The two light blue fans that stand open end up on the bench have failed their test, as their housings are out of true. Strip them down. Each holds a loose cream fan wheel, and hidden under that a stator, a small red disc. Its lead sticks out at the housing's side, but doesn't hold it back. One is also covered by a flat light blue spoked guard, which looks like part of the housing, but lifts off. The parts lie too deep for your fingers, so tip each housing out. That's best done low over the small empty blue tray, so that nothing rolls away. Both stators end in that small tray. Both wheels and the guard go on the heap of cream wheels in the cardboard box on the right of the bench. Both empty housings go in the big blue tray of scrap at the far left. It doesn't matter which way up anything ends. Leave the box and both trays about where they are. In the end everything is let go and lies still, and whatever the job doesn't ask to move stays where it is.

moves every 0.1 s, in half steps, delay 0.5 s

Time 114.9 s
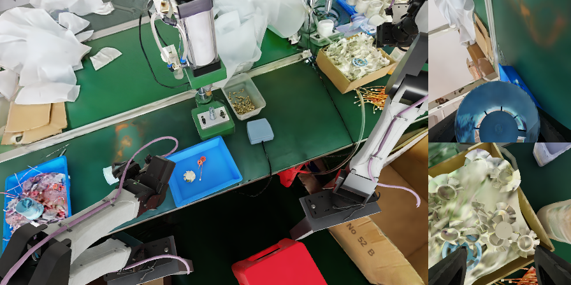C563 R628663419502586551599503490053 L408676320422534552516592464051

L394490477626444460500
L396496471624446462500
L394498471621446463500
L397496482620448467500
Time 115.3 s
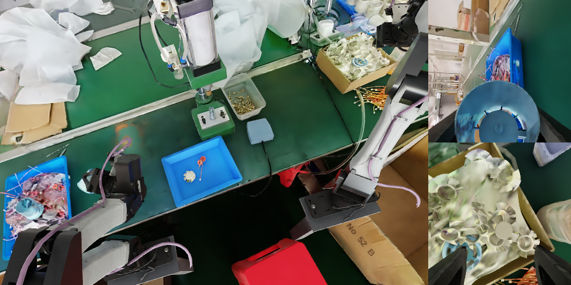C563 R628663419502586551599503490053 L386675316409526533534592521051

L398498491616450468500
L422516502591466475500
L443530508570480481500
L468542516545494488500
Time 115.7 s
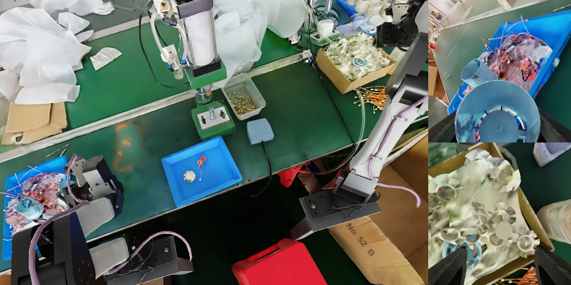C563 R628663419502586551599503490053 L366675305405530510527560575051

L478538518533502495500
L479520523526506504500
L481512522523506507500
L485502516521506508500
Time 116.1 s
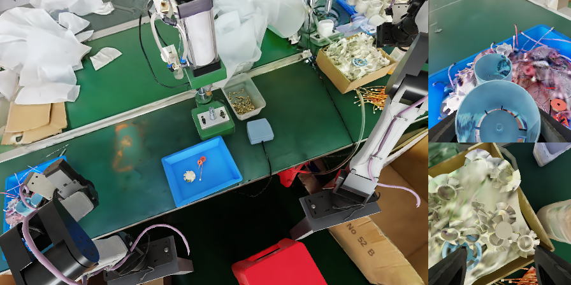C563 R628663419502586551599503490053 L350676297409541498504516599051

L490498514517506507500
L495496509515506506500
L498496508511506505500
L498496508512506503500
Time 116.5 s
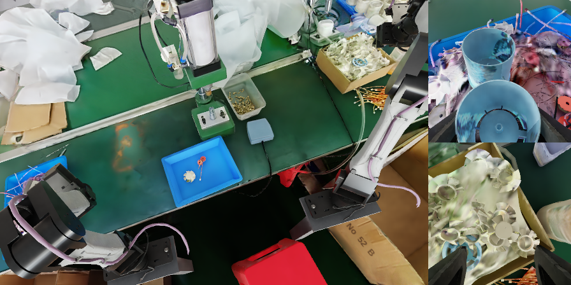C563 R628663419502586551599503490053 L347685296412547498501507600051

L498496508510506503500
L498496506510506503500
L498496506510506503500
L498496506508506502500
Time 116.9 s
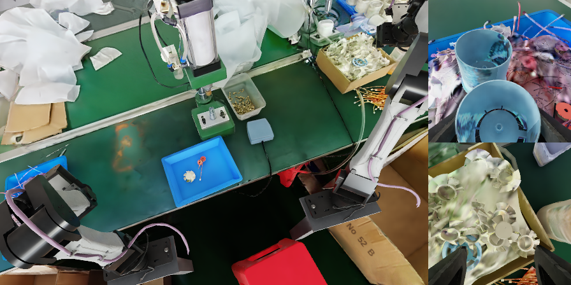C563 R628663419502586551599503490053 L345686297411545499501503600051

L500494506506504502500
L500494506
L499496502
L500496500
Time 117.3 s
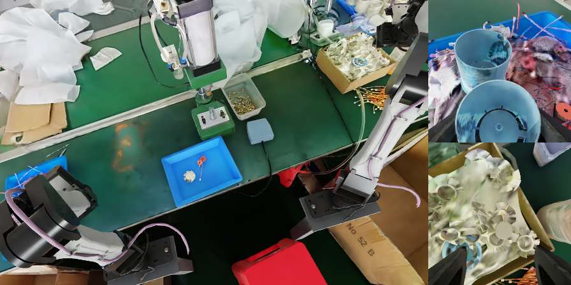C563 R628663419502586551599503490053 L345686297411545500501502600051

hold
hold
hold
hold
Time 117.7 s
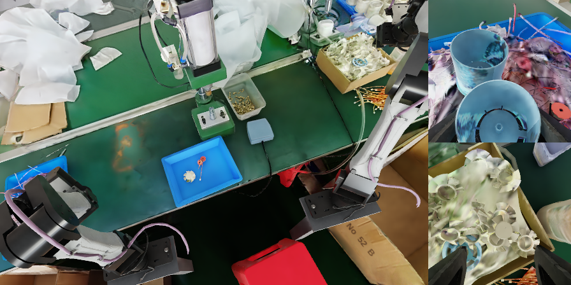C563 R628663419502586551599503490053 L345686298411545504503499600051

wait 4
L498498499499500502521
L498498499499500502521
L500498500499500502514
hold
hold
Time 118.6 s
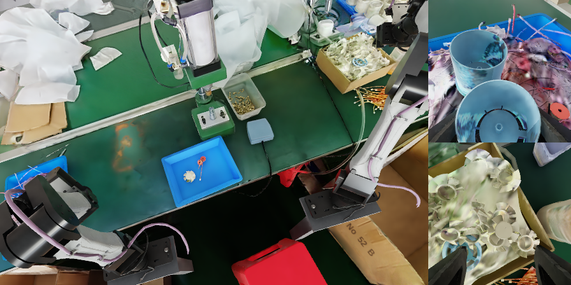C563 R628663419502586551599503490053 L345686298411544504504498600051

hold
L509488498
L517476499
L538448497
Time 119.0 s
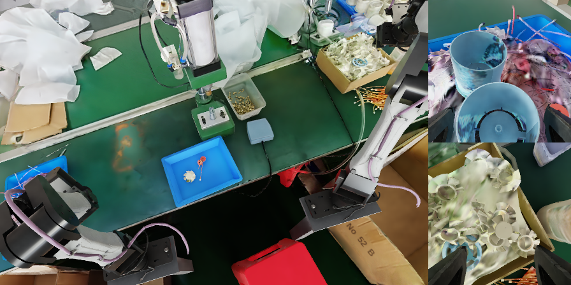C563 R628663419502586551599503490053 L345685298410544504504498600071

L557430496
L559444492496498493500
L549470483491496489500
L526504483487494486500
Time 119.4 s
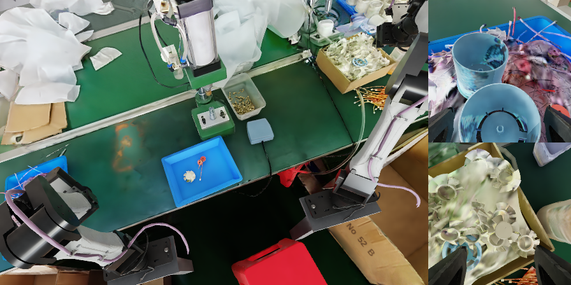C563 R628663419502586551599503490053 L345684298410543504503498600071

L514514487489494488500
L506510495494496492500
hold
L498496506
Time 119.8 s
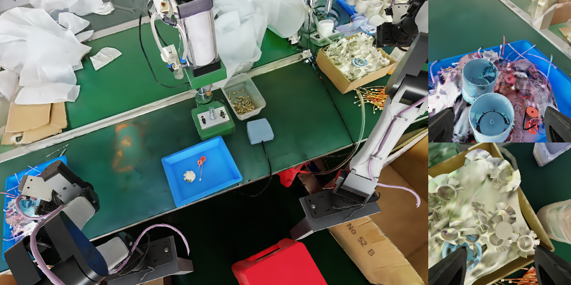C563 R628663419502586551599503490053 L352671299408538508506493600071

L498494508
L498494508
L499498504
hold
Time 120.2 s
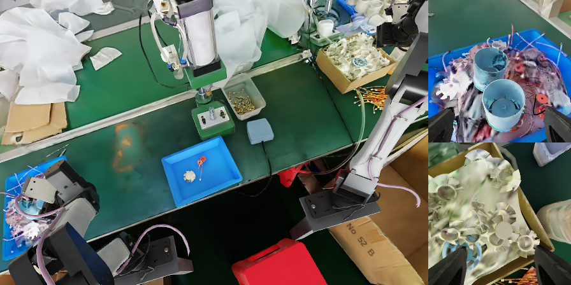C563 R628663419502586551599503490053 L355672296410543504504499600071

hold
hold
hold
hold
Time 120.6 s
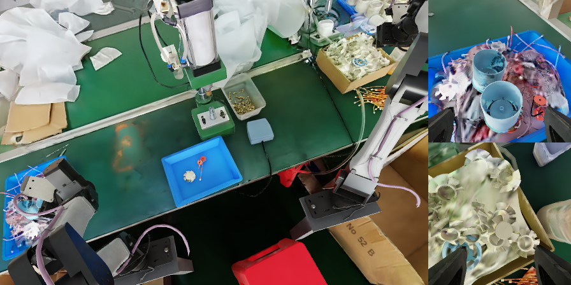C563 R628663419502586551599503490053 L355671297410543504503498600071

hold
R485502487498496499500
R470504474498492499500
R432510442497480497500
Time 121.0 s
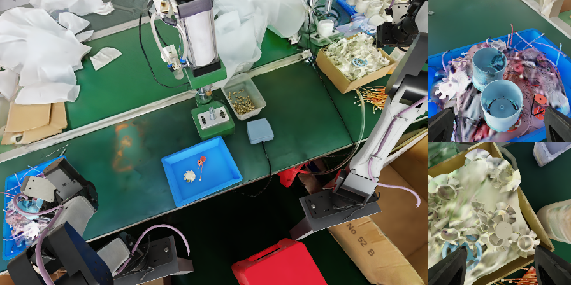C563 R628663419502586551599503490053 L355671297410544503503499600071

R399500418498470493500
R376484405503462490500
R371474408508458488500
R373484406505456489500
R375498402503456490500
R374508398500458492500
R373512394498458491500
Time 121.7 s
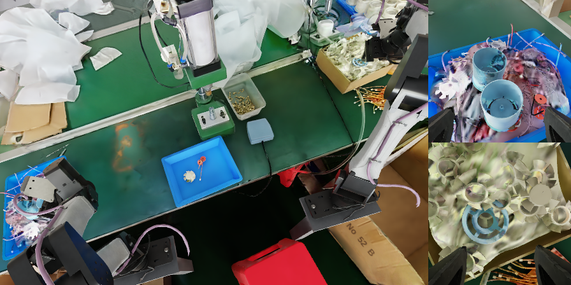C563 R616669408497590544600504499053 L355671297410544503503499600071

R373510394498460491500
R377510393497460489500
R379516387495462490500
R383520382493466489500
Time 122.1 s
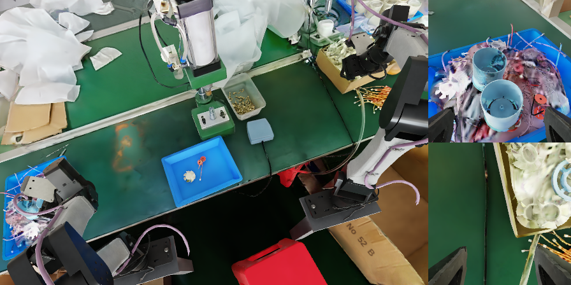C563 R594667392490590543598500522053 L355671297410544503503499600071

R384524378490468491500
R388526379488472490500
R389528382488474490500
R393530383486476490500
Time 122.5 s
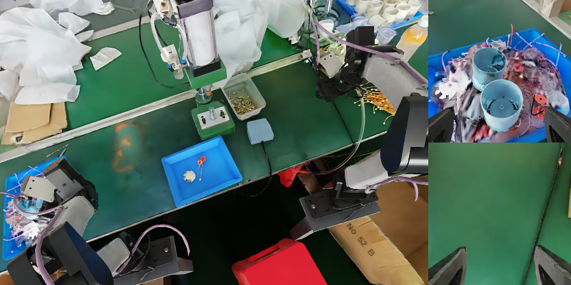C563 R570668376483590539589496546053 L355671297410544503503499600071

R394530392489478488500
R394528400489480488500
R390530415489482486500
R379524431493480489500
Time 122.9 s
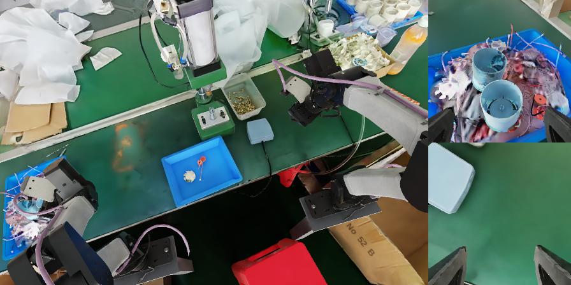C563 R546669358477592532573495568053 L355671297410544504503498600071

R365516448496478493500
R359514456497476495500
R349514466497472495500
R348516470497470495500
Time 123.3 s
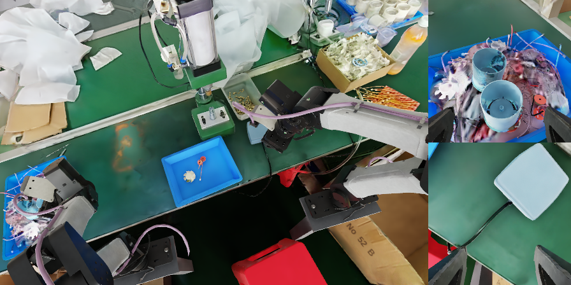C563 R524673338475595520555496584053 L355671297410544504503498600071

R349518474495466494500
R355520474492462491500
R382520476493464489500
R405522476491466487500
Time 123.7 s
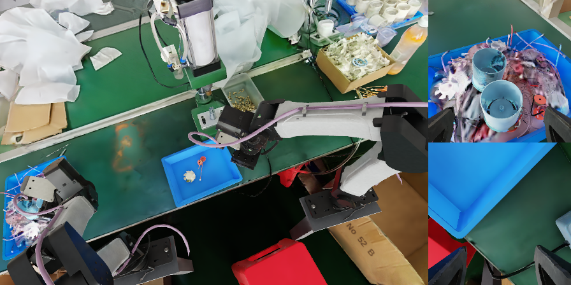C563 R501677328478597512538497592053 L355671297410544504503498600071

R450520477494474486500
R476518482494480486500
R505518485494488486500
R514514489495492488500
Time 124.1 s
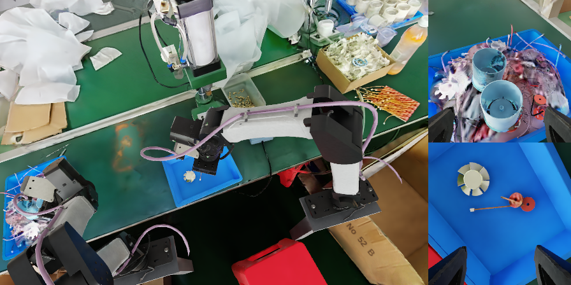C563 R471679325475597507522498598053 L355671297410544504503498600071

R517516491497496489500
R517514492497496491500
R512514493497496491500
R512514493498498493500
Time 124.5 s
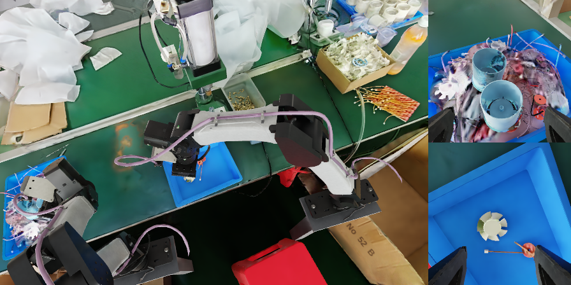C563 R458680323476597503510500599053 L355671297410544504503498600071

R510512495498498493500
R507510496
R507508498
R504506499
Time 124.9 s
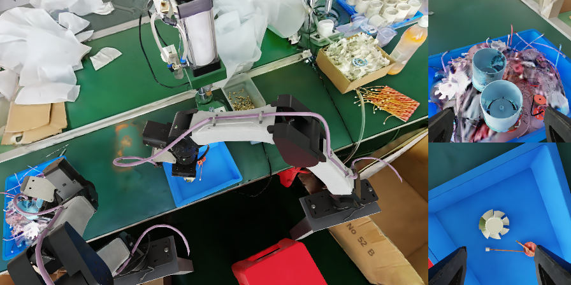C563 R459680322478598502508500600053 L355671297410544504503498600071

hold
hold
hold
R498504499
